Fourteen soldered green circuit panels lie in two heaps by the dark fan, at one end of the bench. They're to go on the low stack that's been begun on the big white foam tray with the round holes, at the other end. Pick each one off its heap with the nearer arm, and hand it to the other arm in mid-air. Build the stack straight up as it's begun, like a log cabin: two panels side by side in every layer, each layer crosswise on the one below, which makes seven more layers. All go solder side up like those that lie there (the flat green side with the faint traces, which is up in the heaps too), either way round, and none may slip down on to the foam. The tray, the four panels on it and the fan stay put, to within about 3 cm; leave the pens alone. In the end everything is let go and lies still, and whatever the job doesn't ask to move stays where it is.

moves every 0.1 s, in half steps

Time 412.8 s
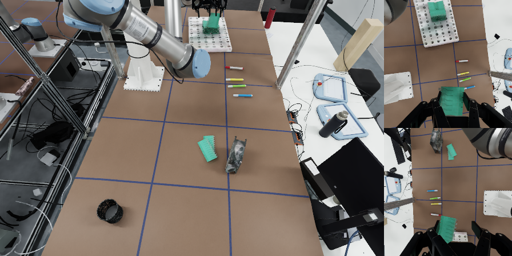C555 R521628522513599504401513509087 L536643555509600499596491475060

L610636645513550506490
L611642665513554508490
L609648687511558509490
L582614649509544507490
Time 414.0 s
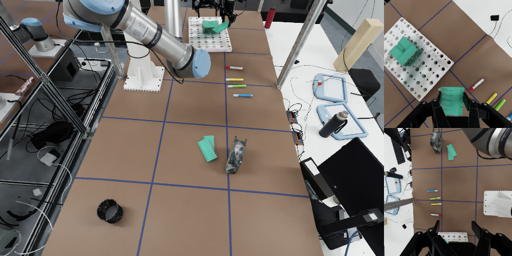C555 R521628521513599504401513509087 L565687620500600507564506424060

L514592712501544510490
L501592724502546512490
L490596745500550512490
L488576697499540510490
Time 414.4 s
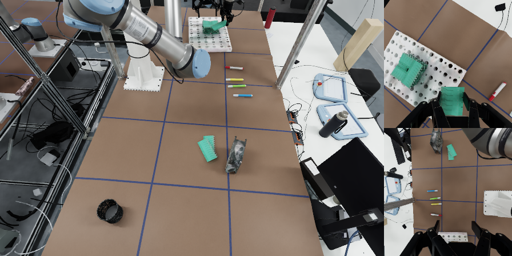C555 R521628521513599504401513509087 L566698646497600508548509413060

L477574705499540510490
L465570706497540510490
L452572718497542510490
L441570726495544511490
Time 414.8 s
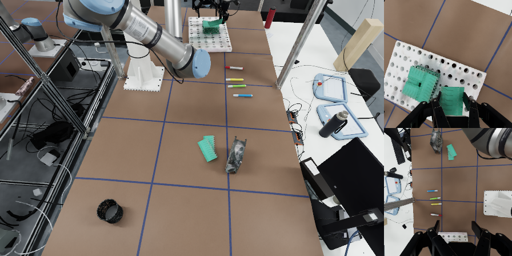C555 R521628521513599504401513509087 L562707671494599508533510406060

L432566719495544511490
L426558703495542511490
L425550683495538509490
L428542659495532509490
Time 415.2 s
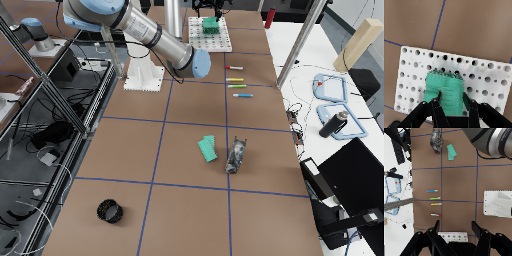C555 R521628521513599504401513509087 L554714696491599508516509402060

L437536631495526507490
L447528604497522504490
L461520574496516503490
L474512546498510502490
